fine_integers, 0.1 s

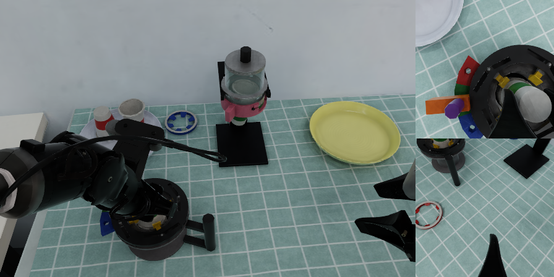R 270 -155 172, 44 59 -67, 80 -60 -1, 60. L 330 174 104, 42 -16 -89, -37 -93 0, 34. Camera 17 49 586, 68 4 -73, 1 -100 -4
26996,-15473,17153,-23098,-11453,-10159,6013,33015,17362,10398,29252,-5533,6925,3417

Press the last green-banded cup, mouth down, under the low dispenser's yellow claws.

26988,-15464,17153,-23103,-11466,-10153,6032,33042,17346,11247,29167,-5563,7142,2638
